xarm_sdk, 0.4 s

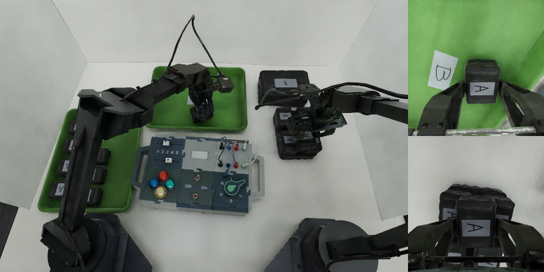R 313 -293 98, -3 0 -100, -15 99 0, 53. L 448 35 32, -1 1 -100, -94 -35 1, 53. Camera -3 0 746, 44 3 -90, 1 -100 -2
right.set_servo_cartesian([312.6, -292.7, 98.2, 179.7, -1.5, -171.3])
right.set_gripper_position(673)
left.set_servo_cartesian([447.6, 34.6, 32.0, 179.7, 0.7, -69.7])
left.set_gripper_position(671)

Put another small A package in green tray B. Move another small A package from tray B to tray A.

right.set_servo_cartesian([339.9, -236.4, 128.1, 179.9, 0.0, -181.0])
right.set_gripper_position(447)
left.set_servo_cartesian([427.5, 101.6, 84.1, 179.8, 0.3, -72.7])
left.set_gripper_position(444)
